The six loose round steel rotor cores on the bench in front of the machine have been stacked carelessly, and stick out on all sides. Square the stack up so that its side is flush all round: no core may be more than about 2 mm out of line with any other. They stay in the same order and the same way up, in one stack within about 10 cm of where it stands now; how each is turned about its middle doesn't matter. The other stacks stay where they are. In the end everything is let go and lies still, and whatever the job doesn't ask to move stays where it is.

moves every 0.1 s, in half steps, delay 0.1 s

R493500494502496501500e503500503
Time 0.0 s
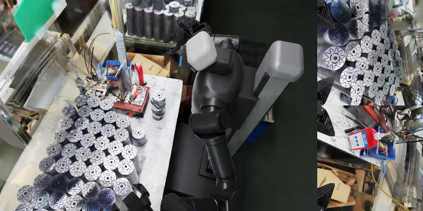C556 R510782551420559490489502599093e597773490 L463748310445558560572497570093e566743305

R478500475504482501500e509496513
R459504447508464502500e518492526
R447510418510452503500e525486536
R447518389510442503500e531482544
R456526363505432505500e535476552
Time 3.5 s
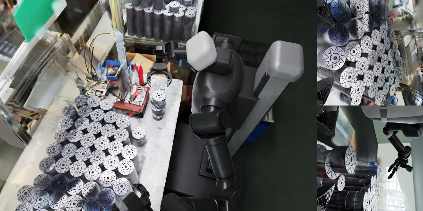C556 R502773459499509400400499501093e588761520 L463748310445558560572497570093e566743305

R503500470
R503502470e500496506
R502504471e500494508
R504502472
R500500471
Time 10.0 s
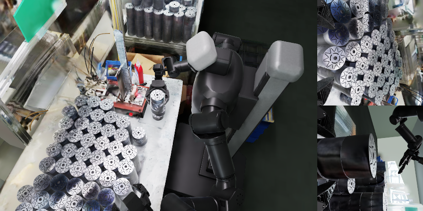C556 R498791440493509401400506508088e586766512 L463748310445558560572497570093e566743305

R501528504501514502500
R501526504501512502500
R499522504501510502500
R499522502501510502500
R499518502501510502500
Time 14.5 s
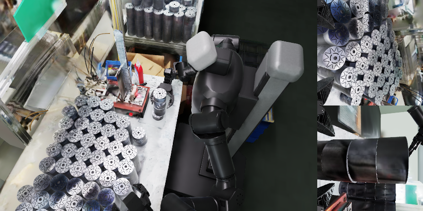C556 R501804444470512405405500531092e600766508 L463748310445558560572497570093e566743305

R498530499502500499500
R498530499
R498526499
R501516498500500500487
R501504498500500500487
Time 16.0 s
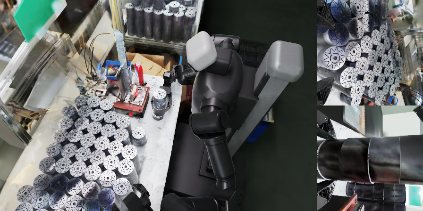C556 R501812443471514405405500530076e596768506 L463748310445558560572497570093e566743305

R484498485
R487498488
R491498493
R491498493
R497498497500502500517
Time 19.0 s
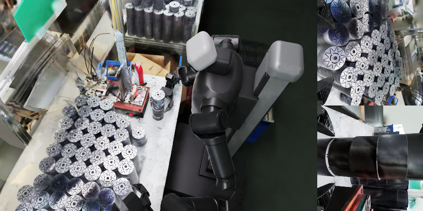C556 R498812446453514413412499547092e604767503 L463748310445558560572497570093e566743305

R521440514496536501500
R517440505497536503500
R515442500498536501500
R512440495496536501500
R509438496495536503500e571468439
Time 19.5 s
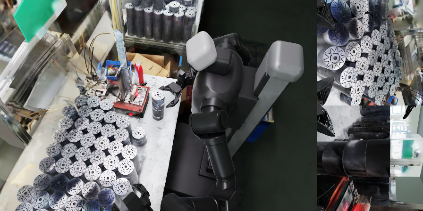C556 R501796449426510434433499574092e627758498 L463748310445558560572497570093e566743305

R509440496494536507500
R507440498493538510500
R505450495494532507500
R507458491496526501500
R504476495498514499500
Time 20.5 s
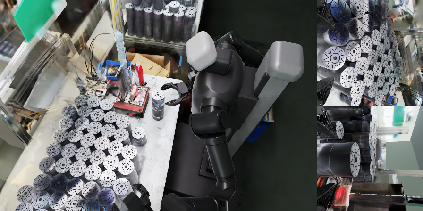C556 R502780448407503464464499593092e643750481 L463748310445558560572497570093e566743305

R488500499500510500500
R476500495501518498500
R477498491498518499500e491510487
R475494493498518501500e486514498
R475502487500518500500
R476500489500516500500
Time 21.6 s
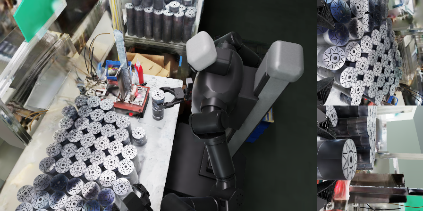C556 R494780447401504484484500599077e639754479 L463748310445558560572497570093e566743305

R500500500500500500490e492504527
R499500498500498500517
R498500499500500500517
R500512500500504500514
R499524502500510500507
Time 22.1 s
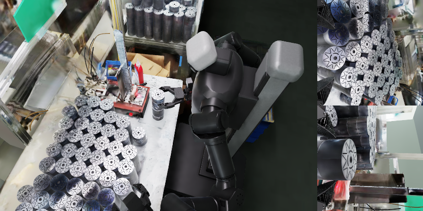C556 R494780447401504485485500599088e638755481 L463748310445558560572497570093e566743305

R500532500500510500500e488512497
R500530500500510500500e485514502
R501530498500510500500
R499530498500510500500
R498528499500510500500
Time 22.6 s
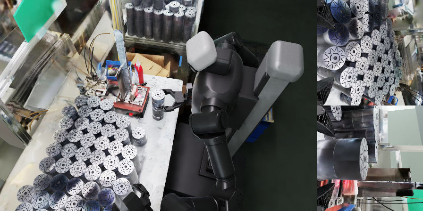C556 R494787448400503495495500600092e635757480 L463748310445558560572497570093e566743305

R500514500500506500487e487510515
R501504498500500500487e490506528
R501500496500498500484
R501498498500500500490
R501500496500498500491
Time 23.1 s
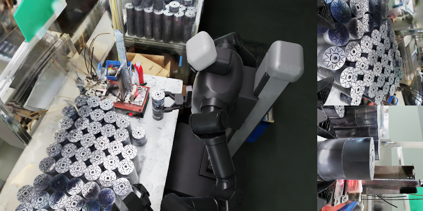C556 R494790448400504499499500600079e633759481 L463748310445558560572497570093e566743305

R501500496500498500493e493504517
R502500494500498500487e493504519
R500500494500498500488
R500500494500498500517
R500500494500498500517
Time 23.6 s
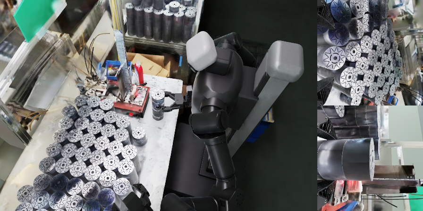C556 R494790448400504498498500600077e632759483 L463748310445558560572497570093e566743305

R499512496501504498515
R500524500501510498507
R500532500499510498500e486512492
R500530500499510496500e484512498
R500528500501510496500
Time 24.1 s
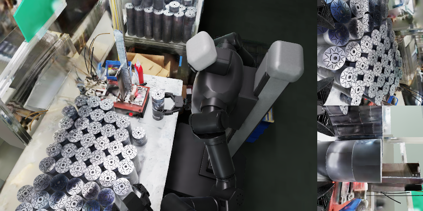C556 R494795448400505505505500600092e631761480 L463748310445558560572497570093e566743305

R501530498499510498500
R500528500499510498500
R500516500501506498487e486510506
R501504498500502500487e488508521
R499500498500498500483
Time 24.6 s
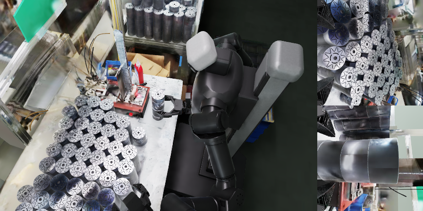C556 R494800449401507512512500599087e628763479 L463748310445558560572497570093e566743305

R501500498500500500489
R501500496500500500490
R499500496500498500492e492504514
R499500496500498500486e491504518
R499500498500500500487
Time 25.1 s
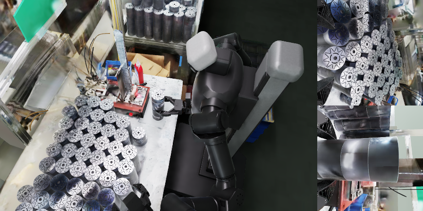C556 R494800449401507512512500599076e627763481 L463748310445558560572497570093e566743305

R499500498500500500484
R499500498500500500484
R499500498500500500518
R499500498500500500518e492504512
R500512500501504498515e488506505
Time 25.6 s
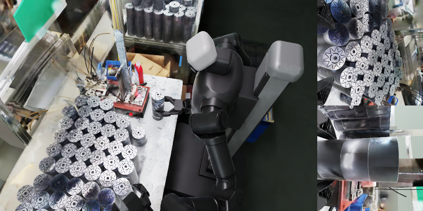C556 R494800449401508512512500599081e626764482 L463748310445558560572497570093e566743305

R500524500501508498507
R500532500499510498500
R500530500499510498500
R500528500499510496500
R500528500499510496500e479512492
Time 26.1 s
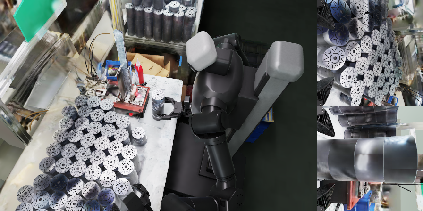C556 R494807449403510521521500598093e622766479 L463748310445558560572497570093e566743305

R500526500499510498500e475514499
R499516498
R499506498500502500487
R500500500500502500487
R501498498500500500482e489504518
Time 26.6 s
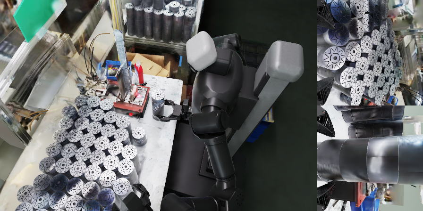C556 R494811450404512525526500597087e619768478 L463748310445558560572497570093e566743305

R501500498500500500488e487504523
R497498495500498500488
R497498495500498500490
R497498495500498500483
R497498495500498500484
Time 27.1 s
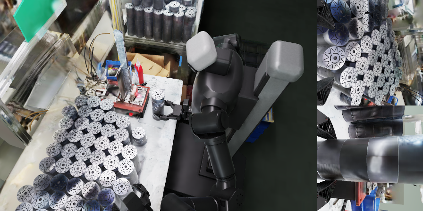C556 R495811450404512526526500596076e618768481 L463748310445558560572497570093e566743305

R497498495500498500482e488504513
R497498495499498502482e487504517
R497498495499498502518
R497498495500498500518
R497508495500500500515
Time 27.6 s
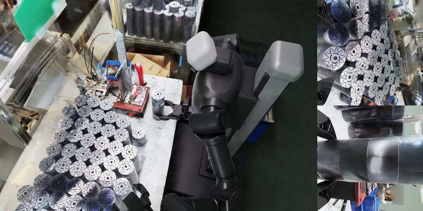C556 R494811450404512526526500597081e616769483 L463748310445558560572497570093e566743305

R500516500500502500507
R500518500499502498500
R500516500e486506504
R500514500501502498500e482506505
R500512500
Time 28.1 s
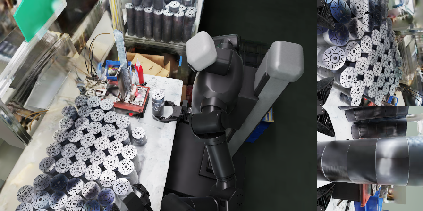C556 R494814450405513527527500596093e614770482 L463748310445558560572497570093e566743305

R501512498498502499500
R500512500
R498510499501502498500
R500510500
R500508500e485504508
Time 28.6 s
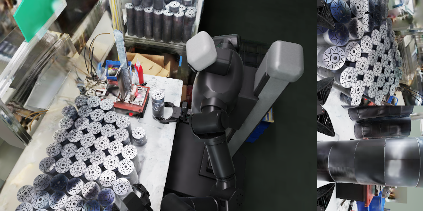C556 R494817450405514528528499596093e612770482 L463748310445558560572497570093e566743305

R500508500498502499500e483506510
R498506499
R501508498
R500510500
R500508500501502498500
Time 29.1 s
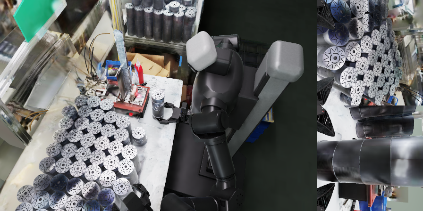C556 R494819450405515529529500596093e610771483 L463748310445558560572497570093e566743305

R500508500
R500508500e486504504
R500506500e485504508
R499500498500500500487
R501500498498502499487
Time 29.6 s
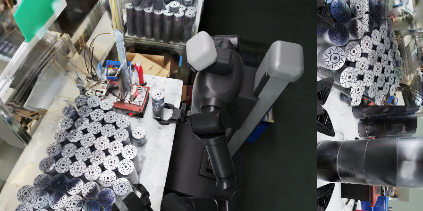C556 R494821450406516530530499595092e608772483 L463748310445558560572497570093e566743305

R500500500498502499481
R500500500500500500487
R501500498500498500487e491502510
R499500496499498502490e488502511
R499498496499500502484
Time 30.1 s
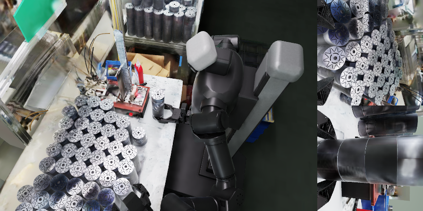C556 R495821450406516531531500595075e608772484 L463748310445558560572497570093e566743305

R499500496500500500485
R499500496498500499485
hold
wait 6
R499500496500500500518
R499500498500500500518
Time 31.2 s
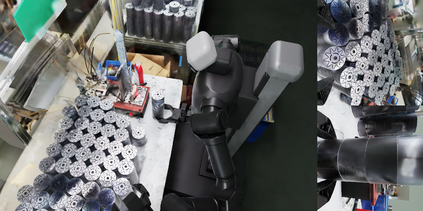C556 R495821450406515531531500595075e607772486 L463748310445558560572497570093e566743305

R500496494499488498516
R502494494499478498507
R511490497501470498500
R517490492501466498500
R522488496499468498500
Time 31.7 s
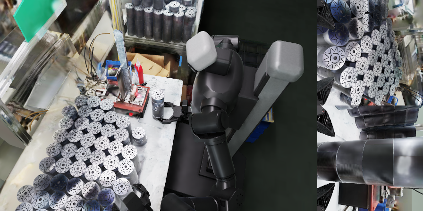C556 R496820448402518510510500599092e609768496 L463748310445558560572497570093e566743305

R526486497499470498500
R521488500501478498500
R520488504501480498500
R524488503501478498500
R527488508501478498500
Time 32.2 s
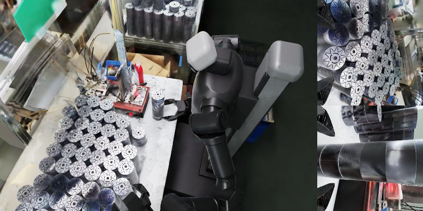C556 R502817448403520488487499599092e612761511 L463748310445558560572497570093e566743305

R517490505498486499500
R514490508500488500500
R519488507501482498500
R521486512501480498500
R519486512500484500500
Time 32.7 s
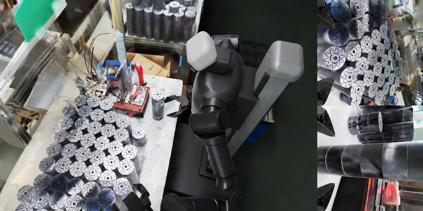C556 R507815449406522474473500596092e612754521 L463748310445558560572497570093e566743305

R519488514501484498500
R519486514501484498500
R518484518500484500500
R518484516501482498500
R511490513501490498500
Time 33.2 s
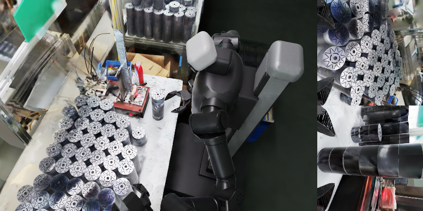C556 R512812453412523459458500591092e611745530 L463748310445558560572497570093e566743305

R514480523500482500500
R526470534501468498500
R518466553504466499500
R510458553504466499500
R502456552504466499500
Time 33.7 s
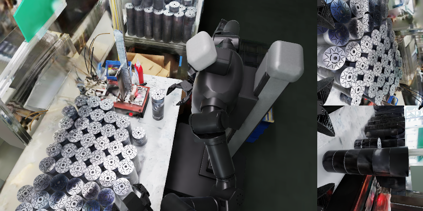C556 R518806460425526439437501578092e608731540 L463748310445558560572497570093e566743305

R493452552504464501500
R484448549504464501500
R476446547506466502500
R471450535506472502500
R469454529504476501500
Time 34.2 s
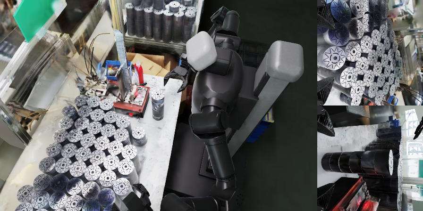C556 R517793471449528419415501553092e604717546 L463748310445558560572497570093e566743305

R479472515501486502500
R485490508
hold
hold
hold
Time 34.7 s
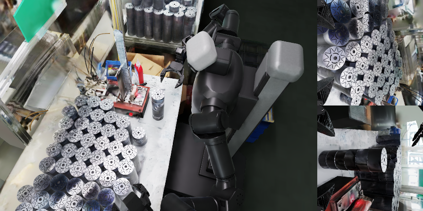C556 R514789474456529415411500546092e602716547 L463748310445558560572497570093e566743305

R496508493
R492516485497500503500
R488518482
R495512490
R495514490498500501500
R492520485495500503500
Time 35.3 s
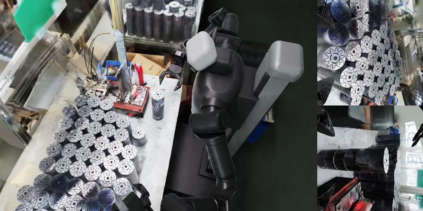C556 R512792471456527414411499546092e602722546 L463748310445558560572497570093e566743305

R491520481495500505500
R490520483
R492522483497500503500
R495514488
R496516486496500501500
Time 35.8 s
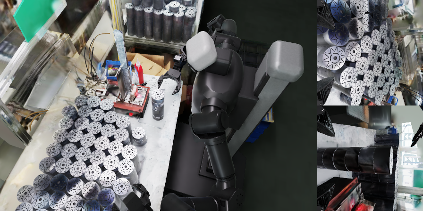C556 R510797467455523414411497545092e600731542 L463748310445558560572497570093e566743305

R492518485
R493522481497500503500
R490520483497500503500
R491522481495500503500
R495514488
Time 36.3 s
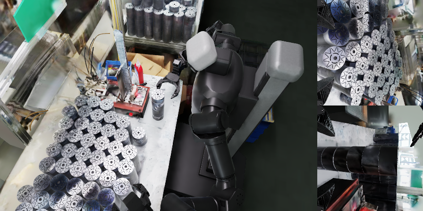C556 R507802462455518413411496546092e598739538 L463748310445558560572497570093e566743305

R495516488498500501500
R494518486497500503500
R493520479495500503500
R493522481495500503500
R491520481
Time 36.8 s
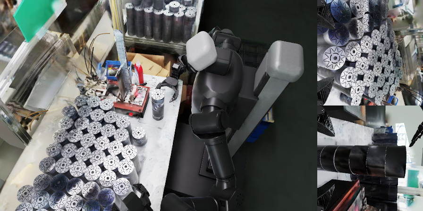C556 R506806459454515412411496546092e596745534 L463748310445558560572497570093e566743305

R493514488
R492506485499496502500
R490506478499492502500
R486504475498492499500
R486506475500492500500
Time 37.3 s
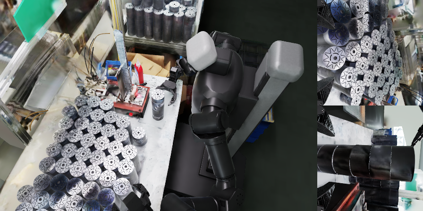C556 R503809453458513410409495542092e592751530 L463748310445558560572497570093e566743305

R490504485
R490502483500494500500
R492506477501492498500
R489502472500492500500
R489504472500492500500
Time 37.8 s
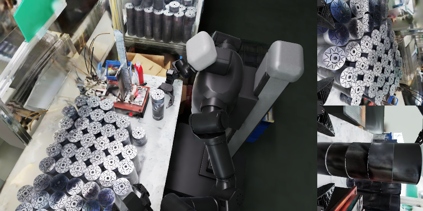C556 R500810448463513408407495536092e588754528 L463748310445558560572497570093e566743305

R493504481
R495504482500494500500
R496506478500492500500
R492502477500494500500e490516483
R497504489501498498487e499510489
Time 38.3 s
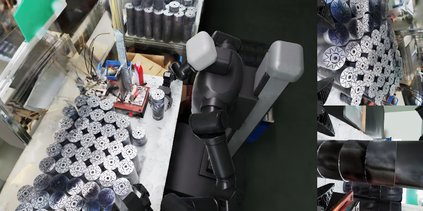C556 R499810443469514406405495530092e584756525 L463748310445558560572497570093e566743305

R499498498498500499487
R502500501498500499482
R500500500500500500488
R500500500500500500489
R498500499500500500491
